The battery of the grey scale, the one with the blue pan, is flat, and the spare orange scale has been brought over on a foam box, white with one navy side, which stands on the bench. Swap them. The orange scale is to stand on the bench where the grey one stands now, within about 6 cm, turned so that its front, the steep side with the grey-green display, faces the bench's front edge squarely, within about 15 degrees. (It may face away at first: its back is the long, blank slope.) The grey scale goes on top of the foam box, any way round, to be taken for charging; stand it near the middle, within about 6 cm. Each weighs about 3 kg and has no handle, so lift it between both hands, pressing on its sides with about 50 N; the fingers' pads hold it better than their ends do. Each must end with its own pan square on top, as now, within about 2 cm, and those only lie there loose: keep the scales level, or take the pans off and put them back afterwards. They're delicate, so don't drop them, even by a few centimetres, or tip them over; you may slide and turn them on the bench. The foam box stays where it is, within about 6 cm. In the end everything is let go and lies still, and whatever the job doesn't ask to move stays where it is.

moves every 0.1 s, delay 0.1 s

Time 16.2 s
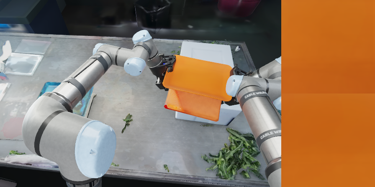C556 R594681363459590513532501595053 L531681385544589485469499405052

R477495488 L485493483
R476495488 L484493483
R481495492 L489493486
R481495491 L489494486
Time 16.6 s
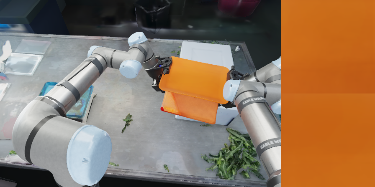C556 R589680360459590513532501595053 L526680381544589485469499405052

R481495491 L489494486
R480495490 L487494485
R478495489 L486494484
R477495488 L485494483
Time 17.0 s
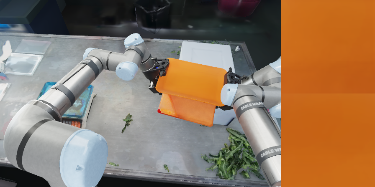C556 R585680357459590513532501595053 L523680378544589485469499405052

R477495488 L485494483
R477495488 L484494482
R477495488 L484494482
R477495488 L484494482
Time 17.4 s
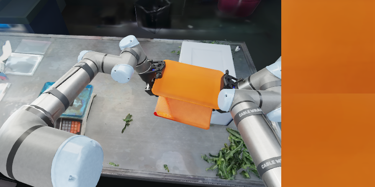C556 R581680353459590513532501595053 L518679375544589485469499405052

R477495488 L484495483
R476495488 L483495483
R476495488 L483495483
R476495488 L483495483
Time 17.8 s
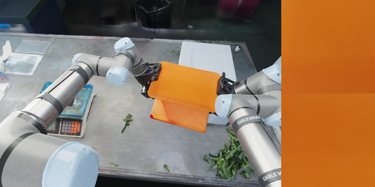C556 R576679350459590513532501595053 L513679371544589485469499405052

R476495488 L483495483
R476495488 L483495483
R476495488 L483495483
R481495492 L487496487
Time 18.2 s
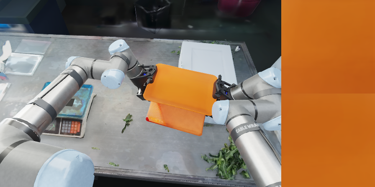C556 R571679346459590513532501595053 L508678367544589485469499405052

R480495493 L487496488
R480495493 L486496488
R478495493 L484496488
R476495492 L482496487
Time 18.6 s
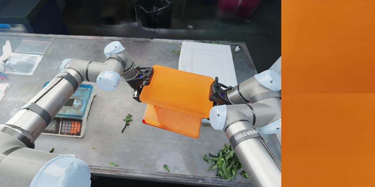C556 R567679344459590513532501595053 L504678365544588485469499405052

R475495492 L481496487
R475495492 L481496487
R475494492 L481496487
R475494492 L480496487
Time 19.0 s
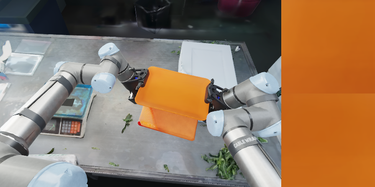C556 R561678341459590513532501595053 L499678362544588485469499405052

R479495494 L485496489
R479495496 L485497492
R478495499 L484497495
R476494501 L482497497
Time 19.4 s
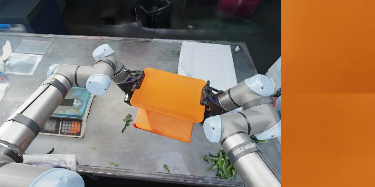C556 R557678339459590513532501595053 L495677360544588485469499405052

R474494502 L480496498
R473494502 L479496498
R472494502 L478496499
R472494502 L479496499
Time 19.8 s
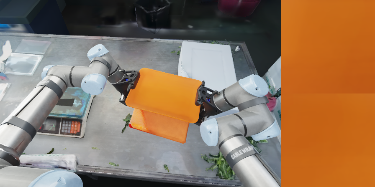C556 R552678339459590513532501595053 L489677360544588485469499405052

R472494502502502501500 L481497503501503499500
R472495501502504501500 L482497507501505499500
R472495501502506501500 L484498511501507499500
R472495501501508501500 L485497514500509499500
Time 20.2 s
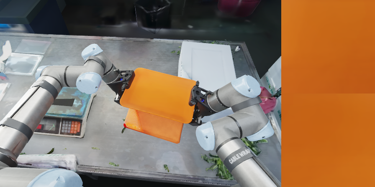C556 R546678339460590514534500594053 L484677361544589484467500406052

R472495501501509501500 L486498515500509499500
R473495501501509501500 L487498515500509499500
R474496499501510501500 L490499516500511499500
R474497498502512501500 L492501517500513499500
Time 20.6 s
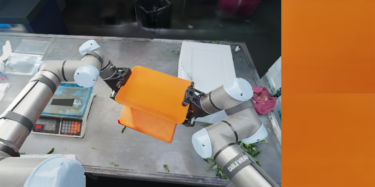C556 R540678338461591517541501591053 L480677365542589481460500408052

R475497496502513501500 L494502518500514499500
R474498496502514501500 L496502520500515499500
R478497497502512501500 L498502516500513499500
R478499496501513501500 L500503516500514499500
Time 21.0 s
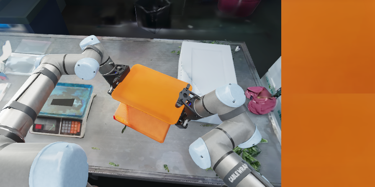C556 R535678337464591522551500586053 L478677370540589477450500414052

R479500496501514501500 L502503516500515499500
R478501495501516501500 L504504517500516499500
R478501495501516502500 L505505518499517500500
R477502495502517502500 L507506517499517500500
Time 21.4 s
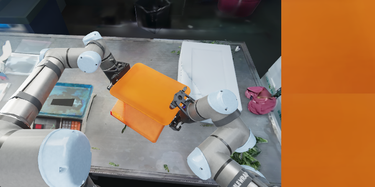C556 R530679335467591526561500580053 L477678375537589472440500420052

R477503495502517502500 L508507517499518500500
R477504495502517501500 L509508516499518499500
R478504495502517501500 L510508515500518499500
R478505496502517501500 L511509514500517499500
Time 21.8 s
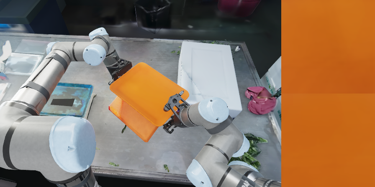C556 R525681333470591530571500570053 L479680380532589467429500430052

R478506496501517501500 L513510513500517499500
R479508496501517501500 L514511512499518499500
R479508496501517501500 L515511511499518500500
R480509497501517501500 L515512510499518500500
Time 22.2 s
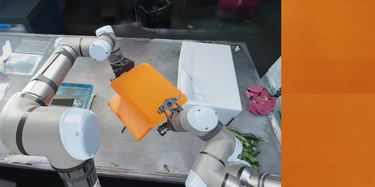C556 R521684331475591534580500560053 L481683384528589463420500440052

R480509497502517501500 L516513509499517500500
R481510498502517501500 L516514508499517500500
R481511498502517501500 L516514507499517499500
R484509499502514500500 L514511505499514499500
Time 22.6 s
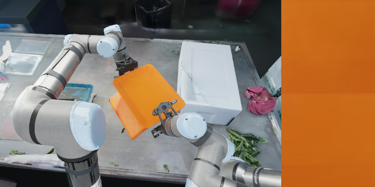C556 R516687329480590538588500548053 L484686387522589459412500452052

R485510499501513500500 L514512503499513499500
R485511500501513500500 L514513502499513500500
R485512500501514500500 L515514502499514500500
R484513500501514500500 L515515502499514500500
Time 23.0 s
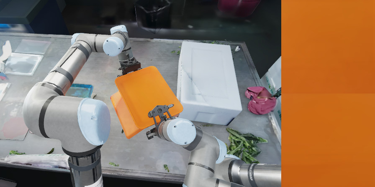C556 R512691328485590540593500537053 L487690389517589457407500463052

R485513500502514500500 L515515502499514500500
R486514501502513500500 L514516500499513500500
R486515501502513500500 L514517499498513500500
R487516501502513501500 L514518499498513500500
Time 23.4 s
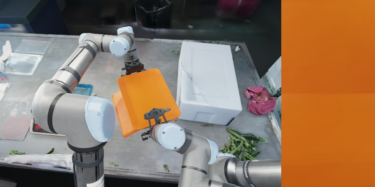C556 R509694327489590541596499528053 L490694391513589456404500472052

R486517501502513501500 L514519498498513500500
R486517501502513501500 L514519498499513500500
R487516502501512501500 L513518498499512500500
R488517502501511500500 L511519497499511500500
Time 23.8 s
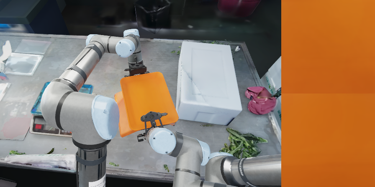C556 R506699326493590542598500518053 L493698391508589454402500483052

R490518503501510500500 L510520497499509500500
R491519502502509500500 L509521496499509500500
R491519502502508500500 L509522495499508500500
R492520502502508500500 L509522495499508500500
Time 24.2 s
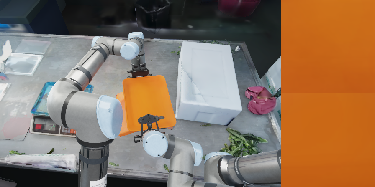C556 R503705326496590543600500509053 L496704392504589454400500491052

R492520502502508500500 L508523495499508500500
R492521502501508500500 L508523495499508500500
R492521502501508500500 L508524494499508500500
R494516503501506500500 L506519495499506500500
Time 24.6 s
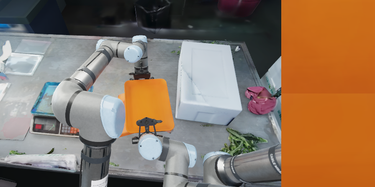C556 R501709325499590543600500504053 L497709391502589454400500496052

R495517503501505500500 L504519494499505500500
R497517503502503500500 L502520494499503500500
R498519503 L501522494
R498521503 L500523493
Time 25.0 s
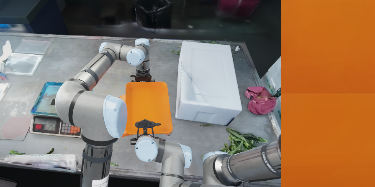C556 R500714325500590543600500500053 L498713391500589454400500500052

R498522503 L500524493
R498522502501502500500 L500525493
R498522502 L500525493498502500500
R498522502 L500525493
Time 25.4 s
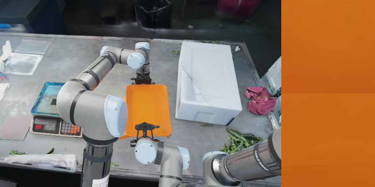C556 R499721325501590543600500500053 L498720391500589454400500500052

R499518502 L500520493
R499517503 L500519494
R500516503 L500518494
R500515503 L500518494
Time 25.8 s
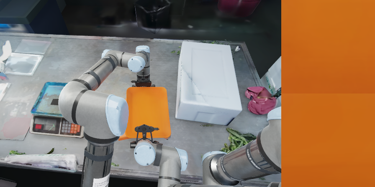C556 R499725324501590543600500499053 L498724390500589454400500501052

R500515503 L500518495
R500514503 L499517495
R500513503 L499515495
R500512503 L499514495
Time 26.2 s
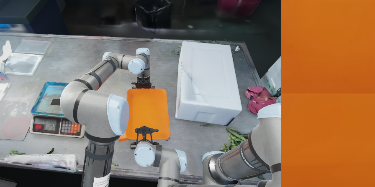C556 R499729324501590543600500499053 L498728390500589453400500501052

R500510503 L499512495
R500509503 L499511495
R500508504 L499510495
R500507504 L500510495
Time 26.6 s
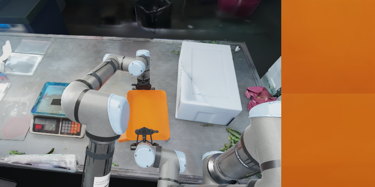C556 R499731324501590543600500499053 L498731390500589453400500501052

R500507504 L500509495
R500506504 L500508495
R500505504 L500507495
R500504504 L500506495
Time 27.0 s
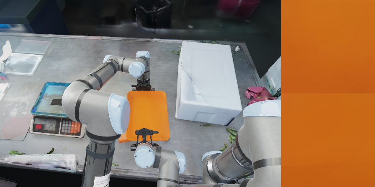C556 R499733324501590543600500499053 L498733390500589453400500501052

R501503504 L500506495
R501503504 L499506495
R501503504 L499505495
R500503504 L499505495
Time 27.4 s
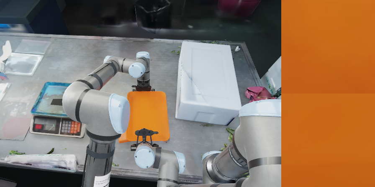C556 R499734324501590543600500499053 L498734390500589454400500501052

R500503504 L499505495
R500503504 L499505495
R500503504 L500505495
R500503504 L500505495
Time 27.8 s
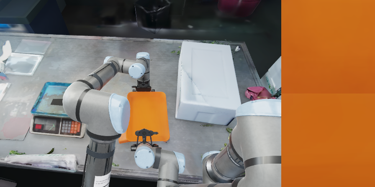C556 R499736324501590543600500499053 L498735390500589454400500501052

R501503504 L500505495
R501503504 L500505495
R501502504 L500504495
R501501504 L499503495
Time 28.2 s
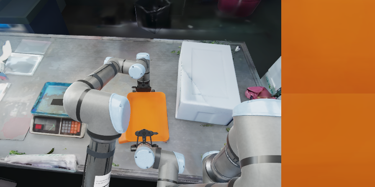C556 R499736324501590543600500499053 L498736390500589453400500501052

R501500504 L499502495
R501499504 L499502495
R501499504 L499501495
R501499504 L499501495
R501499504 L499501495
R501499504 L499501495
R501499504 L499501495
R501499504 L499501495
R501499504 L499501495
R501498504 L499501495
R501498504 L499501495
R501498503 L499500496
R501498502 L500500497
R501497500 L500499498
R501497499 L500499500
